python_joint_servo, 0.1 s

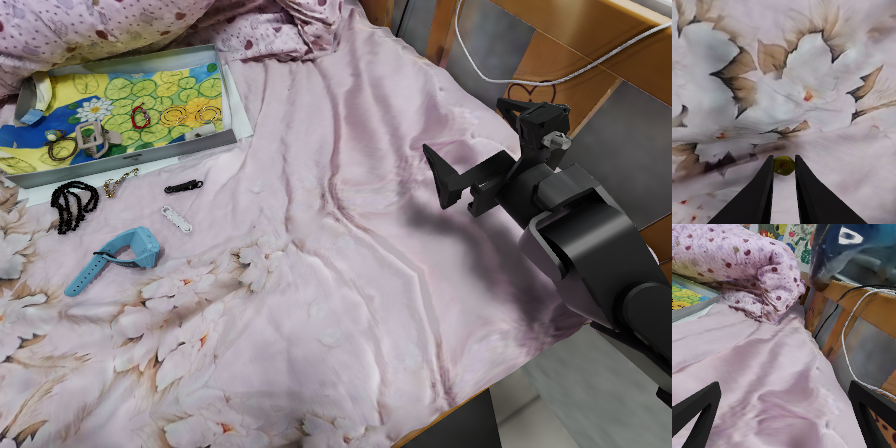R joints -6 39 36 -131 -9 -18 29, 492 -131 140, 91 42 -5, 41 -85 33, 99. L joints 87 -111 -109 115 69 -30 -67, 268 484 53, 0 0 -100, -61 -79 0, 16. Torso joints 220. Base. Camera 218 27 401, 48 0 -87, 0 -100 0
right.servo_j([-0.109, 0.679, 0.621, -2.285, -0.161, -0.308, 0.512])
right.gripper.move(0.099)
left.servo_j([1.517, -1.936, -1.898, 2.008, 1.211, -0.520, -1.165])
left.gripper.move(0.016)
torso.move(0.220)
base.move(0.000, 0.000, 0.000)

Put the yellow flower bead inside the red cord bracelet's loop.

left.servo_j([1.517, -1.942, -1.894, 2.010, 1.211, -0.521, -1.166])
left.gripper.move(0.011)
